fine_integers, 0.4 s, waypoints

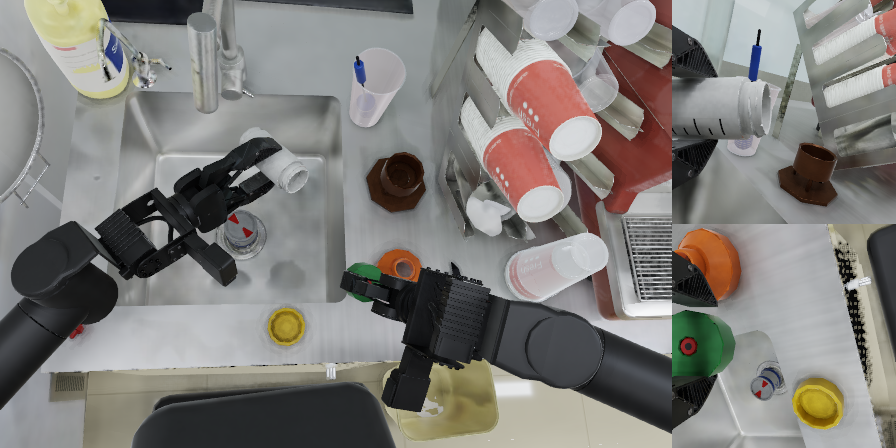R 287 -150 376, 33 23 -92, 18 94 30, 59. L 475 -13 417, 60 -78 -17, -34 -6 -94, 52. Camera 147 -7 1165, 28 -13 -95, -3 -99 12
28732,-14973,37607,3291,27852,3858,5867,47540,-1304,41749,-10410,19887,-18722,5182

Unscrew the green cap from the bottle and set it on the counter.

25414,-17335,33760,3856,29554,1746,1810,48863,-2375,38639,-20095,15161,-23661,1022
